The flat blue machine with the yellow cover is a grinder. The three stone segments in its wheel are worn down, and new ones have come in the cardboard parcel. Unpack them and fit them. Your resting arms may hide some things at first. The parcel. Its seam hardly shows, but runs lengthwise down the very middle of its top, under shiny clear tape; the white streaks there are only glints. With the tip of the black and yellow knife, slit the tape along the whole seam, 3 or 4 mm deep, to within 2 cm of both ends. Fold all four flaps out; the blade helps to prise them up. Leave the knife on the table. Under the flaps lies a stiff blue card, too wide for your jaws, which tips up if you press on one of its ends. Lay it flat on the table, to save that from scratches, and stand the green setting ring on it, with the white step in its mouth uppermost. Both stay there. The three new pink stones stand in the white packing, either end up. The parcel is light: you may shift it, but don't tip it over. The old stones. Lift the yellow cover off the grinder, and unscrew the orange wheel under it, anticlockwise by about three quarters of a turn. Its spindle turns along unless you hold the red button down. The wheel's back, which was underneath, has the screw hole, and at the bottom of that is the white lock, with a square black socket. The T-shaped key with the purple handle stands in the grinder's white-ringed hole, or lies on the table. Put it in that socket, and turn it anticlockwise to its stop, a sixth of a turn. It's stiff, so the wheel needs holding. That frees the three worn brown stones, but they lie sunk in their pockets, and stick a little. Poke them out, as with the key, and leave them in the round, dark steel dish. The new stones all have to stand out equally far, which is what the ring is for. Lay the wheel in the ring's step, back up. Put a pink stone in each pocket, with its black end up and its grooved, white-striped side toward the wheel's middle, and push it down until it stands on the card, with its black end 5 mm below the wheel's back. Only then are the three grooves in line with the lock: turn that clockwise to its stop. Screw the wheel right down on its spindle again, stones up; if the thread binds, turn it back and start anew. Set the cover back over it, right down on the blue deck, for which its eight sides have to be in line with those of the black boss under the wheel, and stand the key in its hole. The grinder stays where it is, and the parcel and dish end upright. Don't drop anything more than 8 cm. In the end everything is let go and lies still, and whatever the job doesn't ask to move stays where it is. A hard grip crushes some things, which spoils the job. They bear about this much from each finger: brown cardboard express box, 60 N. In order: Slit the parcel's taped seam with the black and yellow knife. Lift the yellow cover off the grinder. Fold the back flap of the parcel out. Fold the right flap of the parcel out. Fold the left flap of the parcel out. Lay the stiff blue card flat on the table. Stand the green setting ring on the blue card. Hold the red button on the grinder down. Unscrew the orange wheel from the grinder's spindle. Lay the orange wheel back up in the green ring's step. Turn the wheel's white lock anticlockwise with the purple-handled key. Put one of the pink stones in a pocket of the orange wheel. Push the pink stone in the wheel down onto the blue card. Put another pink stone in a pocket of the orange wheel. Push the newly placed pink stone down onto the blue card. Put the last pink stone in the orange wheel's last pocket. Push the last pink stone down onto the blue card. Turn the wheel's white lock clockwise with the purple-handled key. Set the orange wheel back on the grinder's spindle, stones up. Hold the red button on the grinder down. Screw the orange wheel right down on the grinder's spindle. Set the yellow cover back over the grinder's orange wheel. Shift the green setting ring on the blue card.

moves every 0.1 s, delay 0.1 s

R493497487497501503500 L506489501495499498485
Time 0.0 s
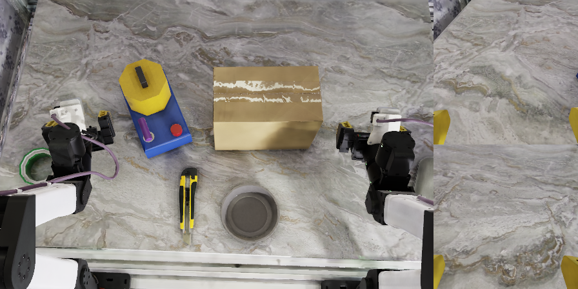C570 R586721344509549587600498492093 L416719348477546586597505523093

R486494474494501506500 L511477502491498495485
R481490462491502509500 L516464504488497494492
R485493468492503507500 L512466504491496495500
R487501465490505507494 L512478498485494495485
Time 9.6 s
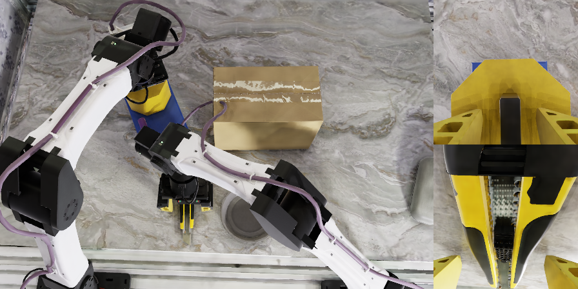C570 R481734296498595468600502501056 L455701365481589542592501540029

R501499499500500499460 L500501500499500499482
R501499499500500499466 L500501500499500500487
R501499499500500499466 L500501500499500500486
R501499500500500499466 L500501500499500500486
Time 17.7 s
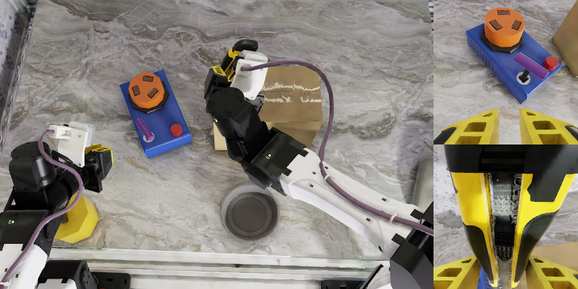C570 R503672352486531594594534503034 L441696322534557574594483469014

R499496499 L532478531520517496494
R499497499 L534475532522519496494
R499497499 L528474526520516496500
R499498499 L530476525519518496500
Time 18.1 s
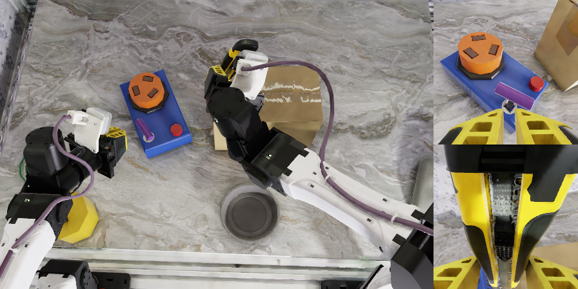C570 R504671352486530594594535503034 L450696331548548574587484454007

R499499499 L533476524519520496500
L538479527519523495492
L540476528521524495492
L541469532524525494500
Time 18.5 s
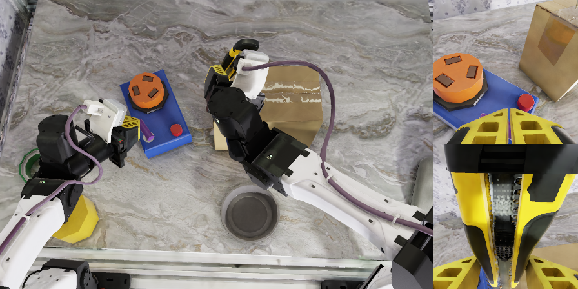C570 R504671352486530594594535503034 L458698337561540568578485439000

L542463534526525494500
L541468533523525494500
L538475527519522495500
L533481521515519495500
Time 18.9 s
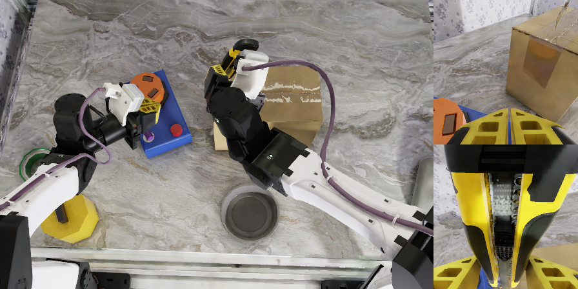C570 R503671352485530594594535503034 L469696346577528558562490422000

L528483516512516496500
L523484514511514496500
L520485513510512497500
L518487511509510497500
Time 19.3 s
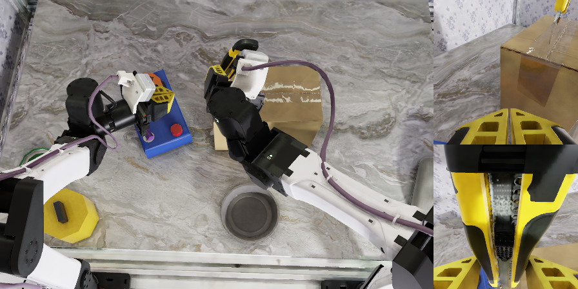C570 R503671352485530594594535504034 L475695351585522549551494414000

L516489509507509498500
L515490509507508498500
L514491509506507498500
L514493509506507498500
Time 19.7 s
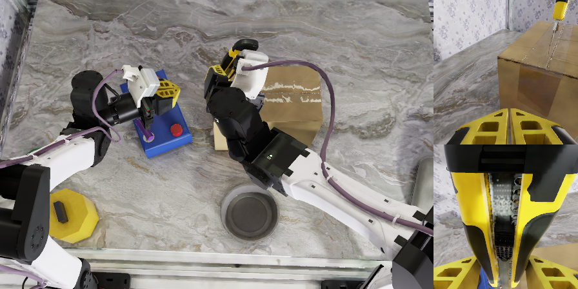C570 R503671352485530594594535504034 L478694354588518544546496411000

L513493508505507498500
L511492506505506498500
L509492504505504499500
L508492503504504499500
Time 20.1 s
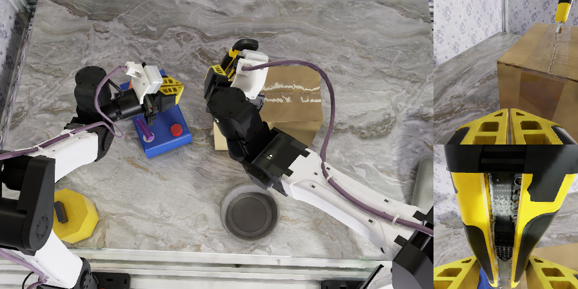C570 R503671352485530594594535504034 L480694355589517542543497410000

L508493503504503499500
L507493503503503499500
L506495503503502499500
L503497502
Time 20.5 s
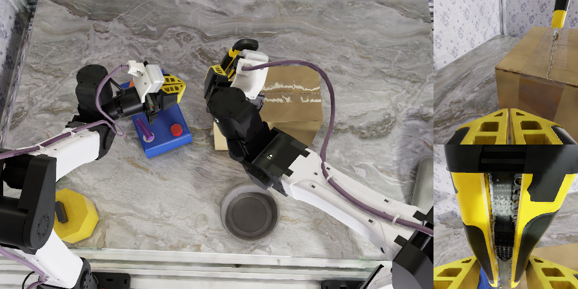C570 R503671352485530594594535504034 L481693355590515540541499409000

hold
hold
hold
hold
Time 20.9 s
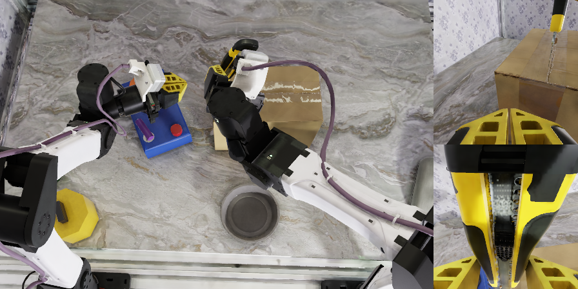C570 R503671352485530594594535504034 L482692356591514540540501408000

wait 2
R499503499
R499506499499501500490
R499508499
R500509500
R500510500
R500510500
R500510500
R500510500
R500510500
R500510500
R500508500
R500506501
R499504501
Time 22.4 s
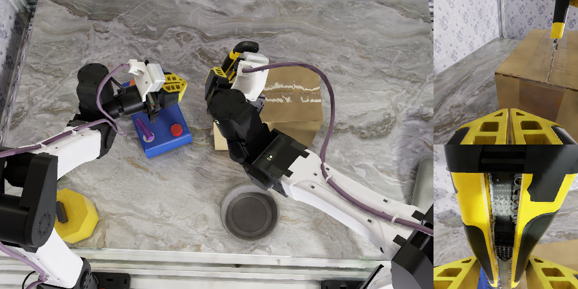C570 R504672352485531594593535503034 L482692356591514540540500408000

R499503501
R500504501
R500504501
R501503500
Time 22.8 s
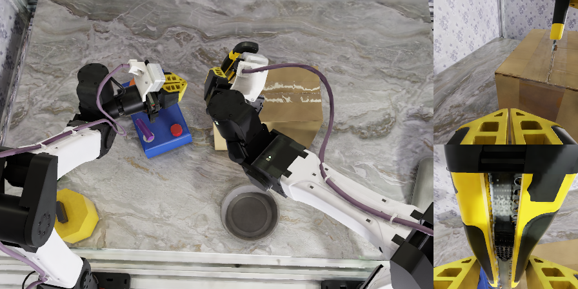C570 R503673352485530594593536503034 L482692356591514540540500408000

hold
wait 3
R499501499
R497503498
R497503499
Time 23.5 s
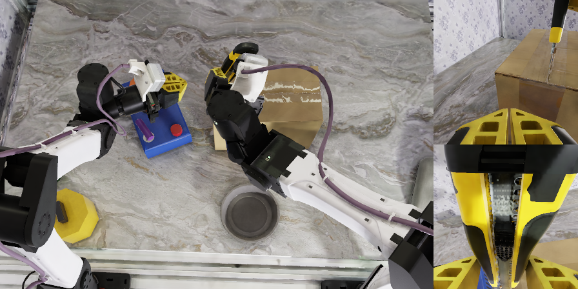C570 R503673352486531594594535502034 L482692356591514540540500408000

R498502499
hold
hold
R500502501
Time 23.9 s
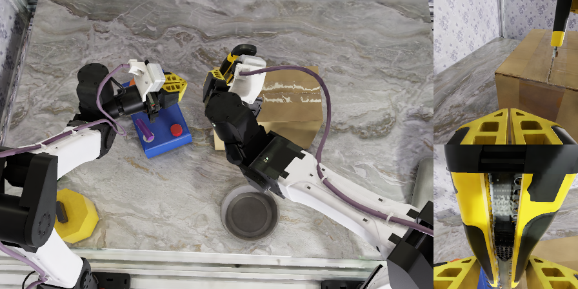C570 R503674351486531594594535503034 L482692356591514540540500408000

R500504501
R500505501
R500506501
R500504501
R500503501
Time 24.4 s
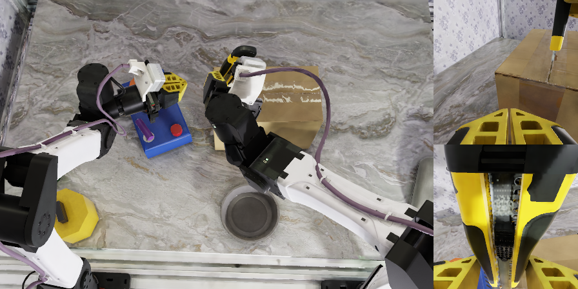C570 R503675351486531594594535503034 L482692356591514540540500408000

hold
hold
R503500501
R506500502
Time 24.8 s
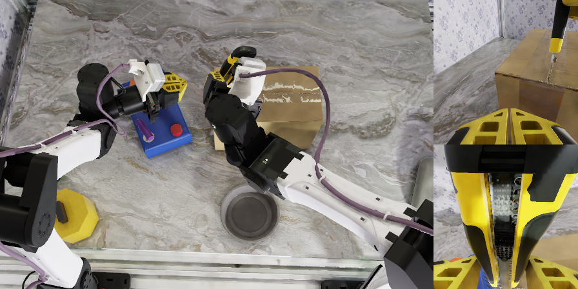C570 R503676351486531594594535503034 L482692356591514540540500408000

R510499502
R514499502
R518499501
R523499501
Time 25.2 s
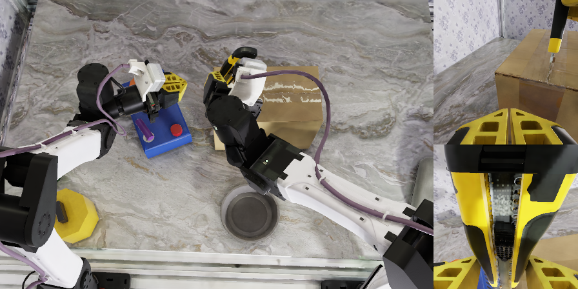C570 R503676352486529595593537503034 L482692356591514540540500408000

R526499500
R525498500499497498490
R525498499499497497490
R525498499499496497490
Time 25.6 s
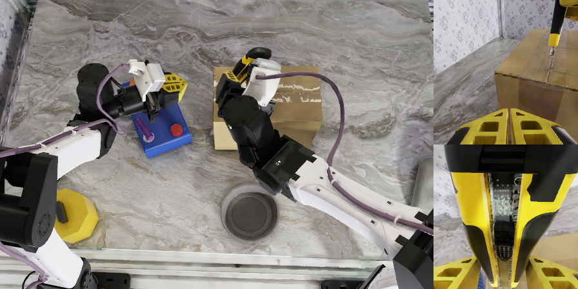C570 R510676352487529595593537501034 L482692356591514540540500408000

R524497499499496497490
R524496499499496497490
R523495499499496498490
R522494499499496498490
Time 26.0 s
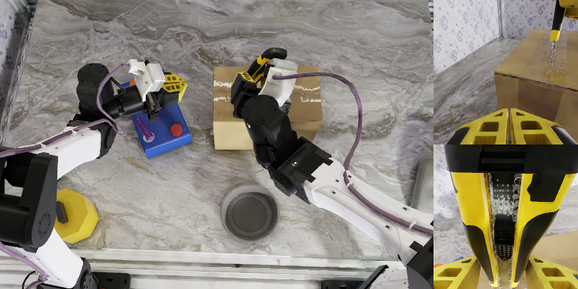C570 R517677352488530595593537500034 L482692356591514540540500408000

R522493498499496498490
R521490498500496499490
R522488497501496499490
R522489497501496499490
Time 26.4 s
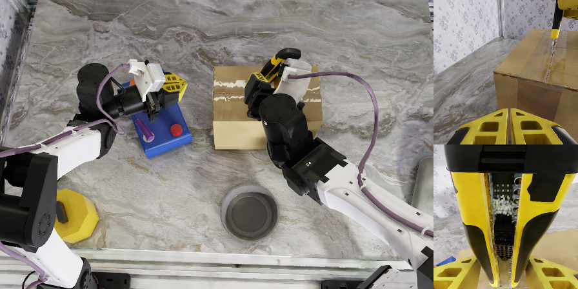C570 R524678353489531594593536499034 L482692356591514540540500408000

R515489497501496499490
R512488497501495500490
R511488497501495500490
R513489497501495500490
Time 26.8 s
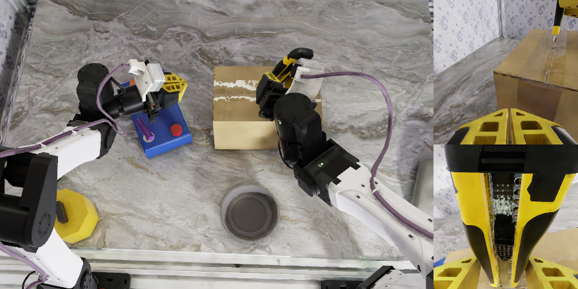C570 R529679352489532594594535499034 L482692356591514540540500408000

R510488497501496500490
R508488497501495500490
R507488497501495500490
R510489497501496499490
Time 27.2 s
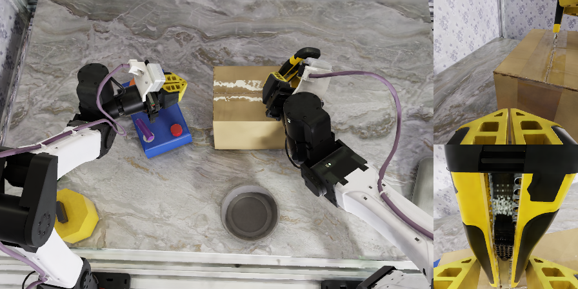C570 R532678353488532594593536499034 L482692356591514540540500408000

R511489497501496499490
R510489496501496499490
R507489496501496500490
R504490496501497500490
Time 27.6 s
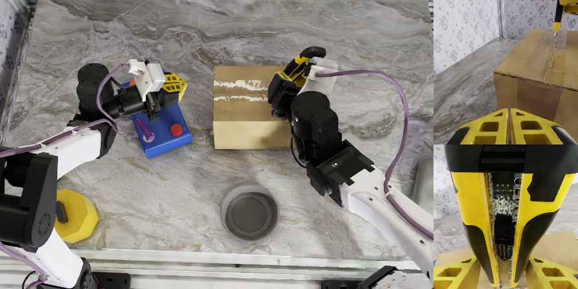C570 R534678353488532594593535500034 L482692356591514540540500408000

R502490496501496500490
R502490496501496499490
R502490496501496499490
R502492497
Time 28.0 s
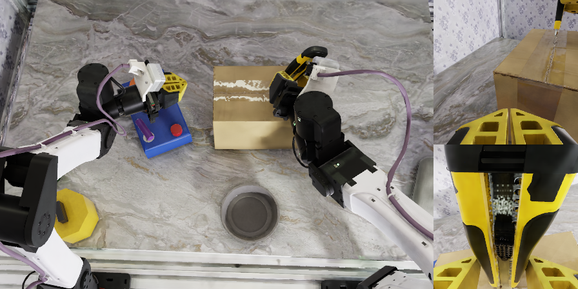C570 R535677353487531594593536501034 L482692356591514540540500408000

R501496498
hold
R500503499
hold
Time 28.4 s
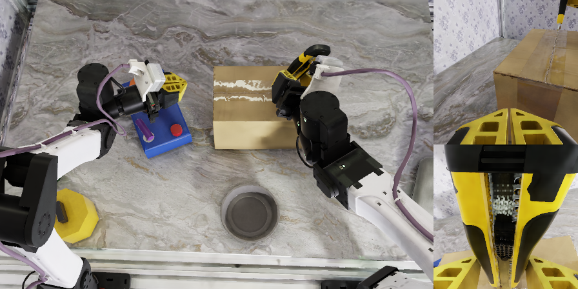C570 R535675352485531594594535503034 L482692356591514540540500408000

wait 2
R503501501
R505502501500502500490
R510501501
R513500501
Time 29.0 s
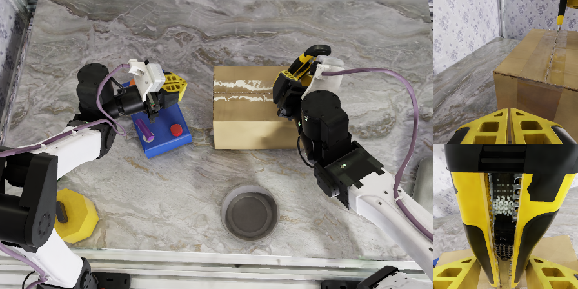C570 R536676352485531594594535503034 L482692356591514540540500408000

R517499501
R516498501
R515498500
R513499500
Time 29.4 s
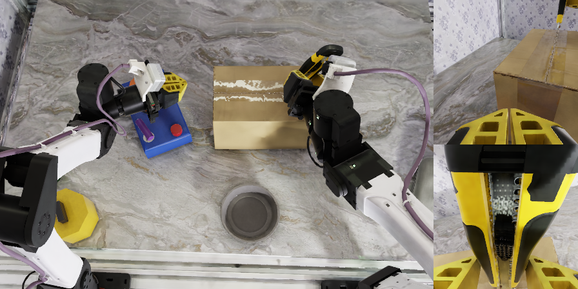C570 R542676352488532594594534500034 L482692356591514540540500408000

R513499500
R513499500
R513499500
R513499500
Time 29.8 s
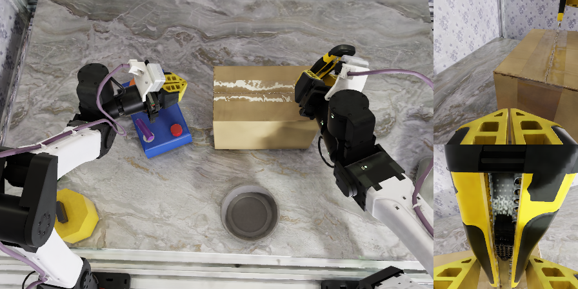C570 R547676352488532594594535500034 L482692356591514540540500408000

R507499500
R506499500
R506499500
R508499500
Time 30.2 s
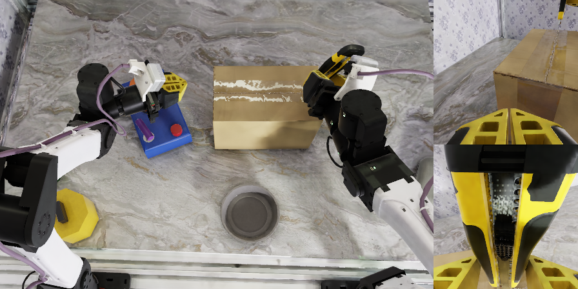C570 R551676352488532594594535501034 L482692356591514540540500408000

R508499500
R507499500
R507500500
R506500500
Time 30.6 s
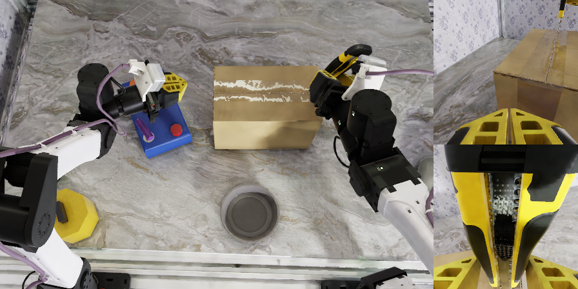C570 R554676352488531594594535501034 L482692356591514540540500408000

R503500500
hold
hold
hold
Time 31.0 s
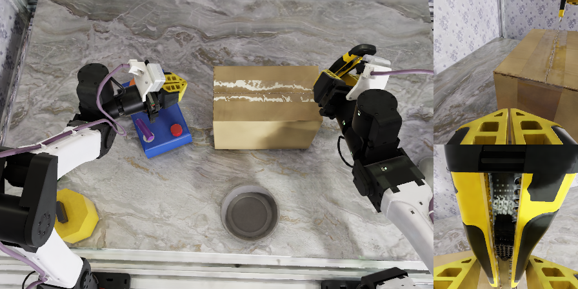C570 R555676352487531594594535501034 L482692356591514540540500408000

R500497498499499499490
R500493497497499499490
R491482498499500500490
R481470501502500501490
R467471502503500501490
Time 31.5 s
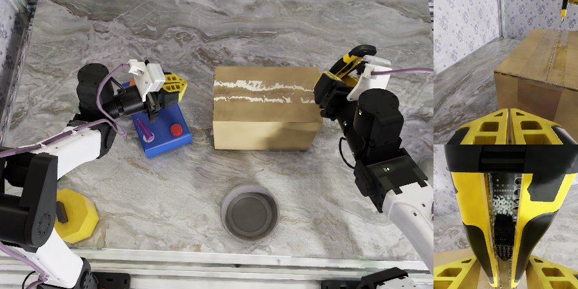C570 R555675351487534593594534501034 L482692356591514540540500408000

R457476502504501502490
R462487504502503502490
R465496506500506502490
R465495507501507502490
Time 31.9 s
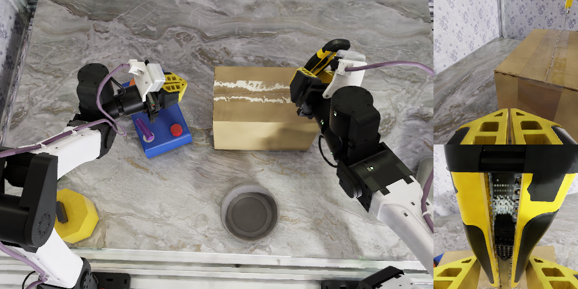C570 R541670350481532593594534508034 L482692356591514540540500408000

R466490507502507502490
R464489506502507503490
R464490506502508503490
R467492506502508502490
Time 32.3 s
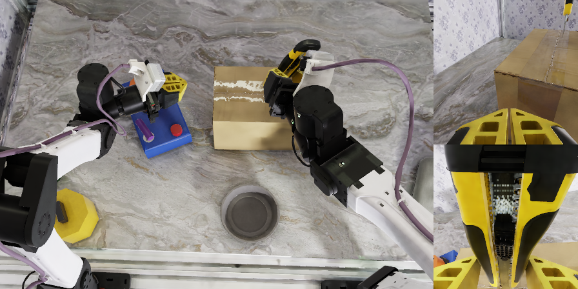C570 R529671350481533593594533508034 L482692356591514540540500408000

R465494505502507502490
R464493505502508503490
R465492505502507503490
R467493505502507503490
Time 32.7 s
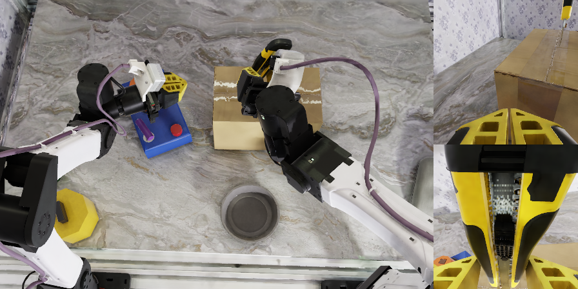C570 R516670351482532593594533507034 L482692356591514540540500408000

R473496504502507503490
R477498504501507502490
R480499504501506502490
R487498504501506502490
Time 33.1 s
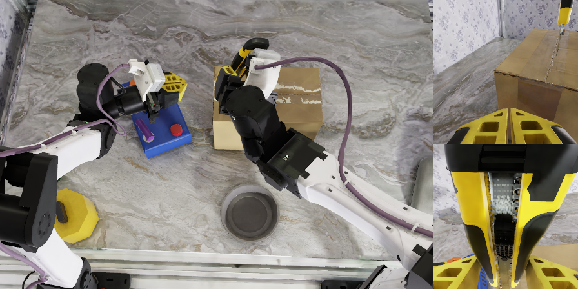C570 R507670351482532593594534507034 L482692356591514540540500408000

R490500504502506503490
R491502504502506503490
R489503504502505503490
R489501504503504503490
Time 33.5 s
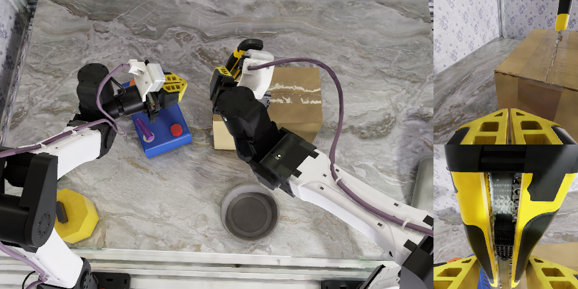C570 R505671351483532593594533505034 L482692356591514540540500408000

R491500504503504503490
R493500504503504503490
R494502503503504503490
R494502503502504503490
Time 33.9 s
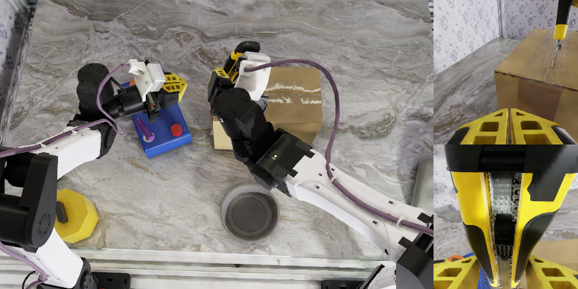C570 R505673351483533593594533505034 L482692356591514540540500408000

R494502503502505503490
R494503503502504502490
R494503503502504502490
R494502503502504502490
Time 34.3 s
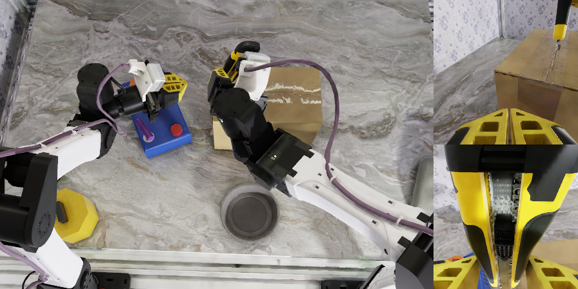C570 R505673351484533593594533505034 L482692356591514540540500408000

R494502503502504502490
R495500503502504502490
R497496502502503503490
R499495502502502502490
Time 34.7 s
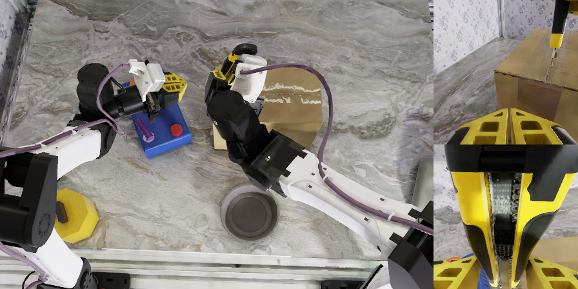C570 R504675352486532594594533503034 L482692356591514540540500408000

R499495502
R499495501
R498495501
R499496500
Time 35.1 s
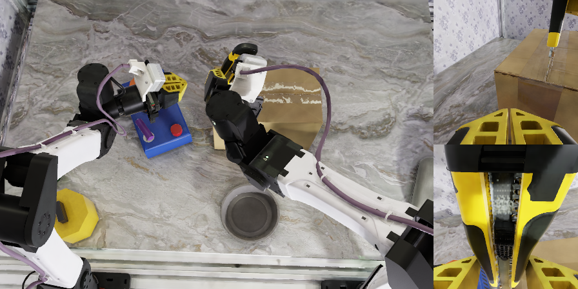C570 R504674352487531594594534502034 L482692356591514540540500408000

R499498500
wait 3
R500501499500501500490
R499502498500502500490
R499502498
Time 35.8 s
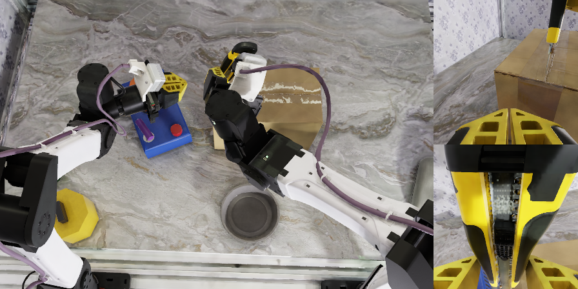C570 R503673352487530595594535502034 L482692356591514540540500408000

R500502499
hold
R502501501
R502503501
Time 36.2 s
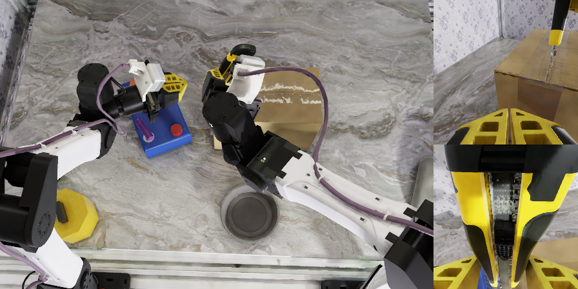C570 R503674352488530595594535501034 L482692356591514540540500408000

R501505501
R501507501
R501509501
R502509500
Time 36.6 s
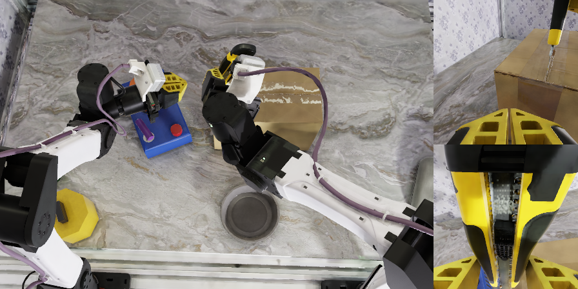C570 R502674352488529595594535501034 L482692356591514540540500408000

R502509500
R503509499
R503510499
R503510499
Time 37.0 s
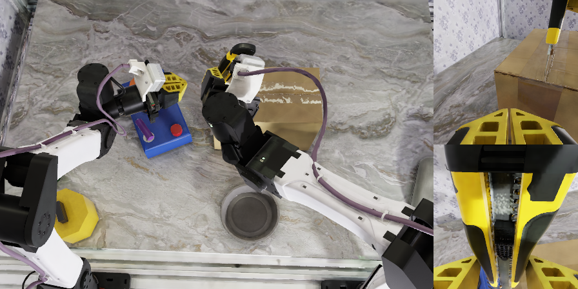C570 R502673352488528595593536501034 L482692356591514540540500408000

R503510499
R503510499
R503510499
R502508499
R502504500
hold
